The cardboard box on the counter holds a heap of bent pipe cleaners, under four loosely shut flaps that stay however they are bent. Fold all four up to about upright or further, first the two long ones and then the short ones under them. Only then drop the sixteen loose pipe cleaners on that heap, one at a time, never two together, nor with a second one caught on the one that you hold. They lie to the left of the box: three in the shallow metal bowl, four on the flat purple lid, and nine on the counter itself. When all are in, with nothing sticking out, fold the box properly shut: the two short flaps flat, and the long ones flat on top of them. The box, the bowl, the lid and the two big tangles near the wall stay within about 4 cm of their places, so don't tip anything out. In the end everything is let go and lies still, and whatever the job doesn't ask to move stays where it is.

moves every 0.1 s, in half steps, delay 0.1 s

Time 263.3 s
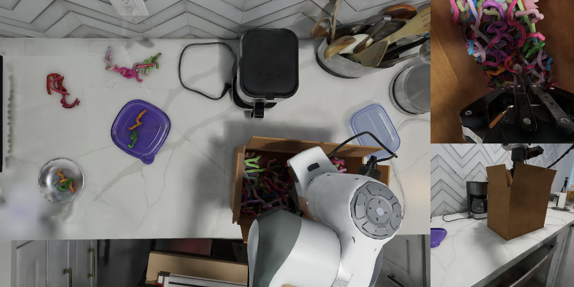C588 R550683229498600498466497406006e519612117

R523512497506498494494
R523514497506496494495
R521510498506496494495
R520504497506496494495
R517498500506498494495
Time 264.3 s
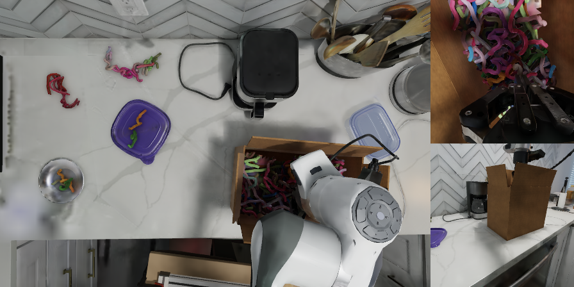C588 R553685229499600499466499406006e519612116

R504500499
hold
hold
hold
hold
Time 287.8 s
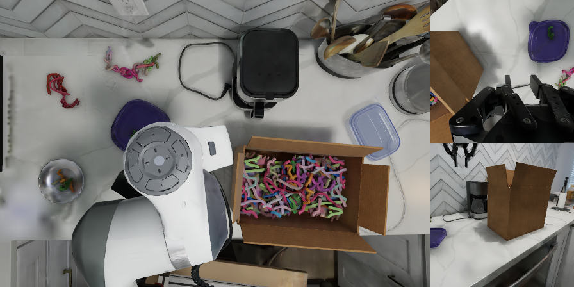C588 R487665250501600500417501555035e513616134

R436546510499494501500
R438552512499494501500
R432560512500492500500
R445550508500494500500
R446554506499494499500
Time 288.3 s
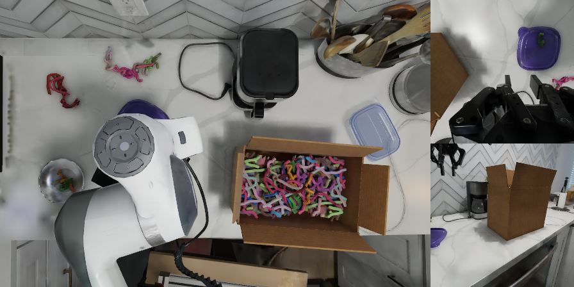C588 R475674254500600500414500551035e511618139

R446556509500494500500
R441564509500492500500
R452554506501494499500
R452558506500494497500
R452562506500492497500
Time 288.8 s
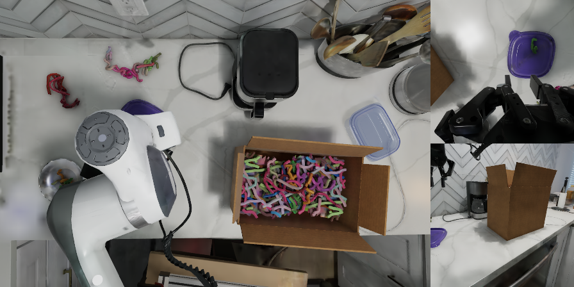C588 R464686257500600500411500546035e508620144

R445570508500492500500
R456558505500494500500
R459562505499494499500
R458566506499494499500
R452574506500492500500
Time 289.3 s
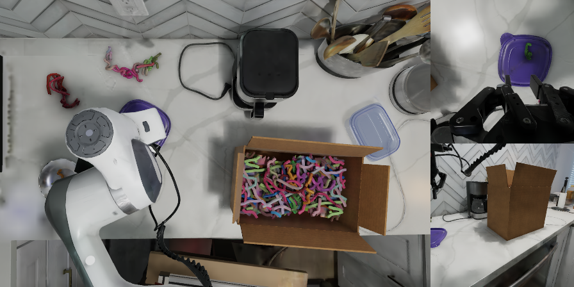C588 R456697259500600500409500542035e506622148

R460560503500494500500
R463566503501494499500
R466570503501494499500
R462580505501492499500
R469564500499494499500
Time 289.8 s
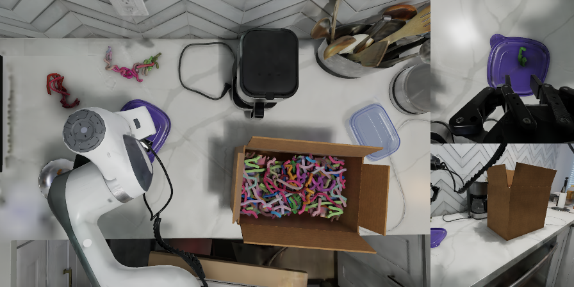C588 R448711261500600500407500537035e503626154

R472568500
R475572500500496500500
R476578502500494500500
R479568499
R483562497
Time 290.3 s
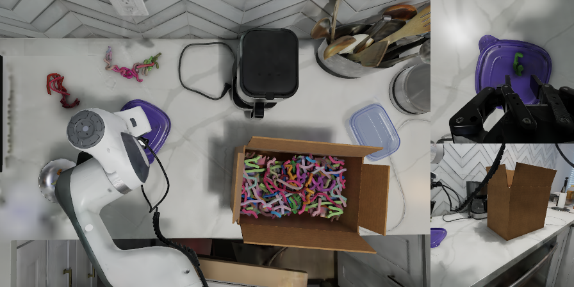C588 R444725262500600500406500534035e501630159

R489552497
R493544496
R494538494
R496532493
R496526493
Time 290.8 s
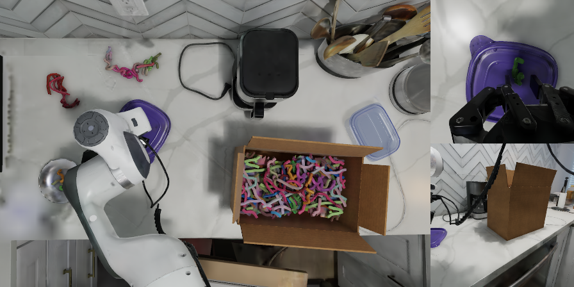C588 R442734263500600499406500533035e500633162

R496522493
R496520493
R496520493
R497520494
R499516493
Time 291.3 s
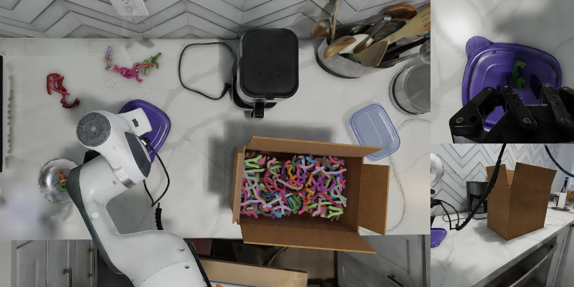C588 R441738263499600499405500532035e499634163

R499510493
R500506494
R500502494
R500500494
R500500494
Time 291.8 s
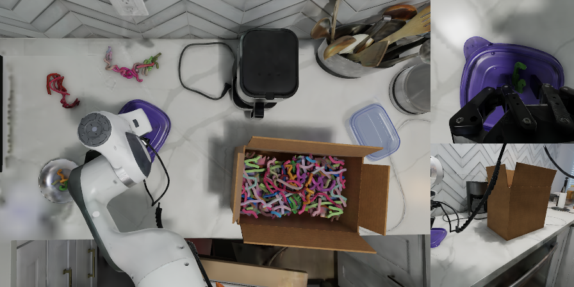C588 R441740262499600499405500532035e499635164

R500500494
R503500497
R504498499
R504496499
R504496499
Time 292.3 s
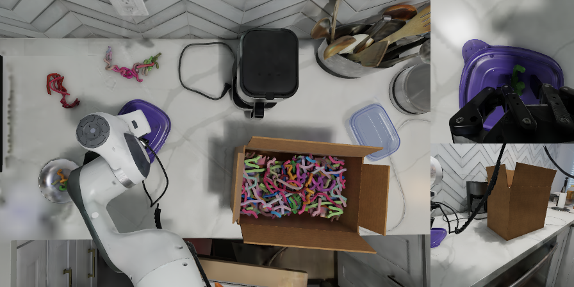C588 R441741262500600500406500533035e499635164

R503496497
R503496497
R500498497
hold
hold
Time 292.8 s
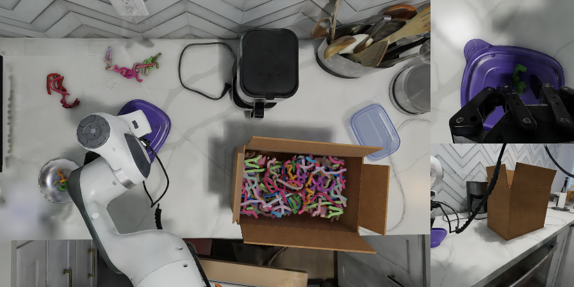C588 R441740262500600500406500533035e499634163

hold
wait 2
R500500500500500500464
R500500500500500500464
R500500500500500500468
R500500500500500500478
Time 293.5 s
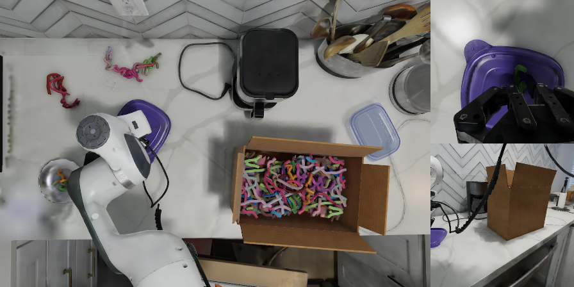C588 R441740262500600500406500533022e499634163

R500500500500500500481
R500500500500500500481
R500500500500500500482
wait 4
R516456496
R532414490
R554378483
R568360471
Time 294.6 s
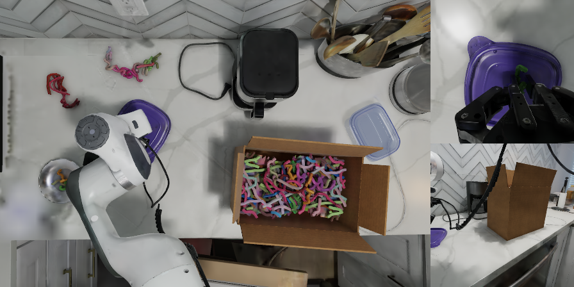C588 R443735263501600502406500534018e500632161

R577358464
R582366460494496503490
R582374457494494503490
R582378457494494503490
R582382457494494503490
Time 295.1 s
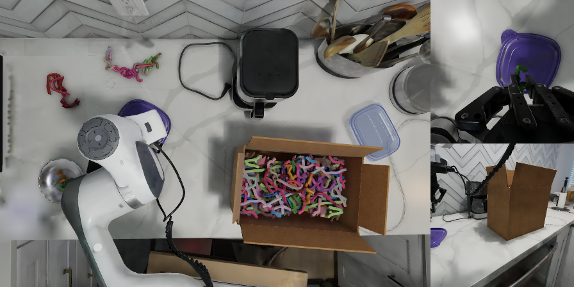C588 R457708259502600503406500535018e506623148

R582382460493494504490
R583384458493494504490
R583384461493494504490
R583384464494492503490
R583384467494492503490
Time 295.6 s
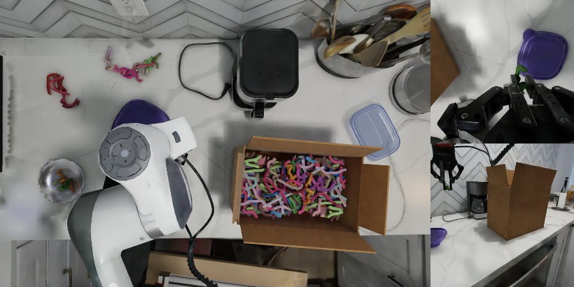C588 R475685253502600502407501536018e511617136

R585386468494492506490
R589390470494492506490
R595396470494492506490
R597402469494492506490
R590420471494492506490
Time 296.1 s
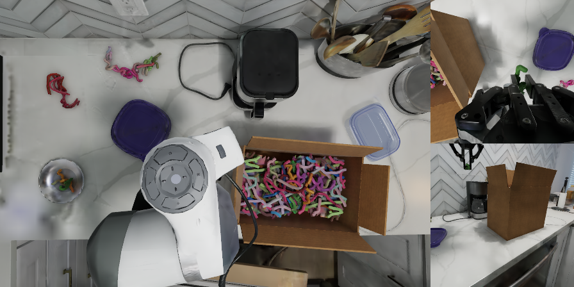C588 R494664247502600502407501536018e514614128

R582436474494492506490
R573448477496492504490
R547466484496490504490
R549478484496490504490
R558486481496490504490
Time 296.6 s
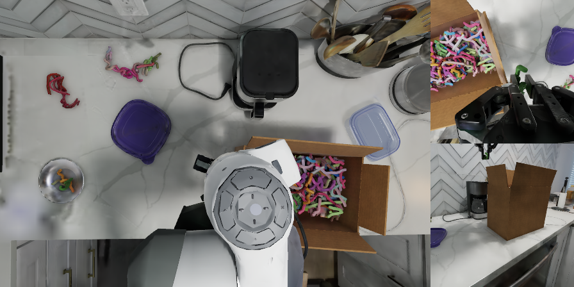C588 R511654242502600502407501537018e517613124

R573490477496492504490
R555492481496492504490
R555508476496492504490
R555524473496492504490
R566534470496492504490
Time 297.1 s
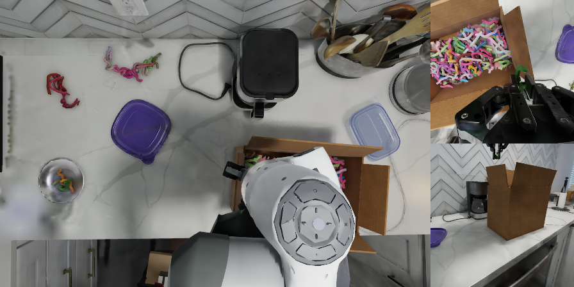C588 R524653239502600502407501536018e518613121

R549528478497492503490
R547538484500492503490
R545548485500492503490
R554560485500492503490
R542548488501492501490
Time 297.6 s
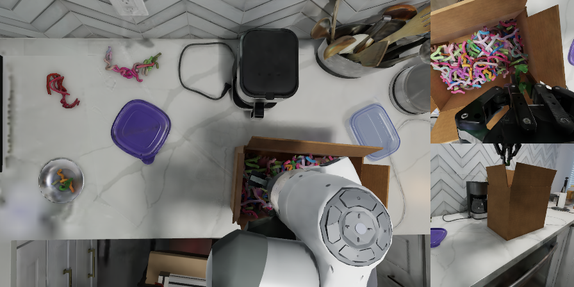C588 R534658234501600499407501536018e519613118

R542552488501492501490
R540558488503492500490
R544564487503492500490
R537554488503492500490
R532548490501492499490
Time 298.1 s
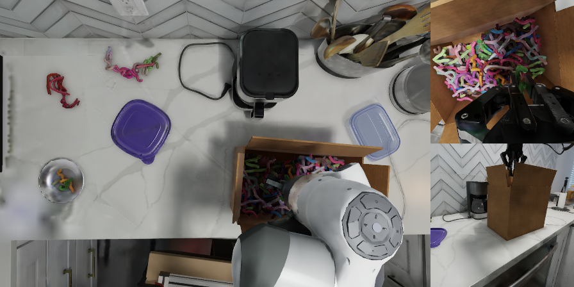C588 R544671231500600499407500536018e520612115

R524542493501492499490
R521536496501492499490
R520532497501492499490
R521526498501492499490
R518520498501492499490
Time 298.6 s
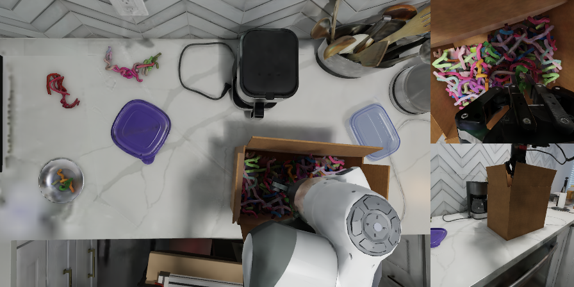C588 R548679229499600499407500536018e520612113

R517516500501492499490
R516514501503492497490
R514514503503492497490
R514514503501492499490
R511508503500492497490
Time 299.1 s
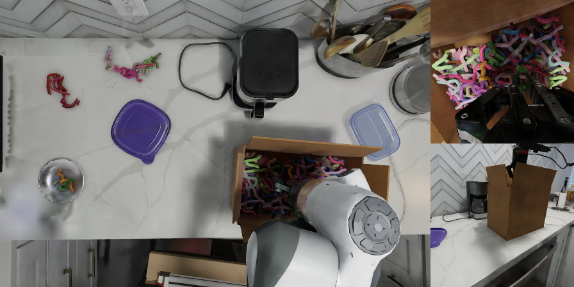C588 R550683229499600500407499536018e520612112

R510502504500494497490
R509498506501494496490
R509498508503494497490
R507498507503494497490
R509498506501494499490
